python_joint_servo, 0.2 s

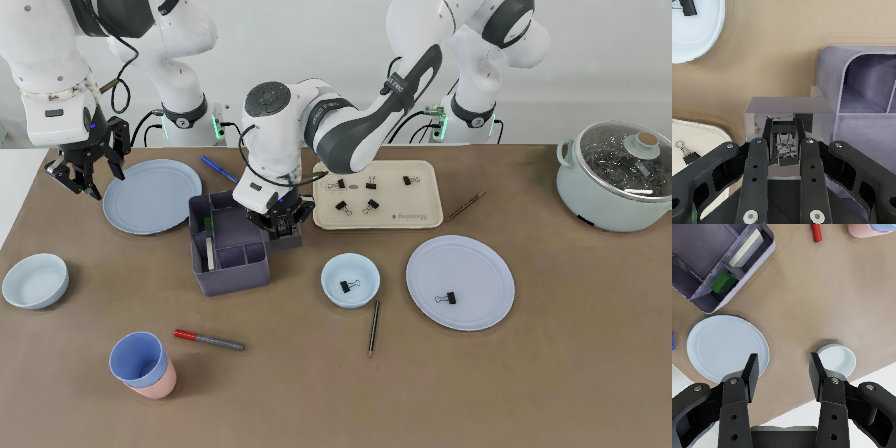R joints 14 -6 -11 -107 -4 101 -52, 529 -385 292, 1 -6 -100, 84 -53 4, 48. L joints -32 34 -25 -82 15 113 -67, 486 -110 91, -1 0 -100, 21 -98 0, 24. Camera 1041 -33 886, -58 3 -81, 3 100 2
right.servo_j([0.248, -0.111, -0.185, -1.859, -0.074, 1.756, -0.913])
right.gripper.move(0.048)
left.servo_j([-0.554, 0.597, -0.439, -1.431, 0.257, 1.976, -1.176])
left.gripper.move(0.024)

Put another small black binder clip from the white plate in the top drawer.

right.gripper.move(0.049)
left.servo_j([-0.558, 0.600, -0.437, -1.421, 0.261, 1.965, -1.178])
left.gripper.move(0.039)
